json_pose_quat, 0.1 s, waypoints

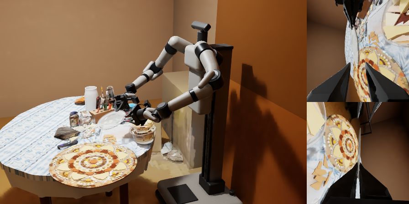R 521 9 187, 55 78 -29, 38 7 92, 3. L 499 165 199, 52 -74 -42, -52 13 -85, 36. Camera 922 1696 870, -33 -88 -34, -94 35 0
{"right": {"position": [0.521, 0.009, 0.187], "rotation": [0.101, 0.345, 0.724, 0.589], "gripper": 0.003}, "left": {"position": [0.499, 0.165, 0.199], "rotation": [0.066, -0.392, 0.747, -0.532], "gripper": 0.036}}

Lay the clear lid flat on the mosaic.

{"right": {"position": [0.520, 0.008, 0.187], "rotation": [0.106, 0.345, 0.727, 0.584], "gripper": 0.000}, "left": {"position": [0.504, 0.155, 0.191], "rotation": [0.093, -0.380, 0.716, -0.578]}}
